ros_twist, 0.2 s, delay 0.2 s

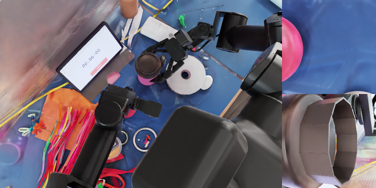R 302 -202 93, 32 88 -35, 94 -34 0, 75. L 289 -68 9, 0 0 -100, -35 94 0, 78. Camera 146 16 1214, 10 -13 -99, -78 -62 0

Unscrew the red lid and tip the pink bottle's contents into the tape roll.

right_twist: {linear: {x: -0.003, y: -0.001, z: -0.002}, angular: {x: 0.00, y: 0.02, z: 0.00}}
right_gripper: {position: 0.055}
left_twist: {linear: {x: 0.003, y: -0.003, z: 0.006}, angular: {x: 0.00, y: 0.00, z: 0.00}}
left_gripper: {position: 0.061}
